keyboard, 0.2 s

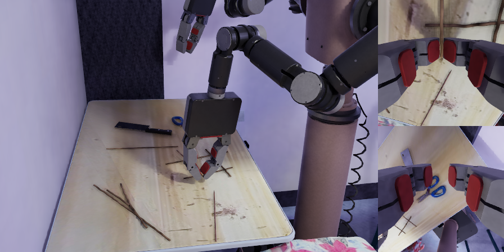R -19 399 1602, -32 95 -2, 56 21 80, 36. L 33 635 1052, -14 99 8, 93 11 34, 11. Camera 659, 0 41 91, 100 0 0

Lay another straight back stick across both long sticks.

R> x1 L> f1 w1 x1
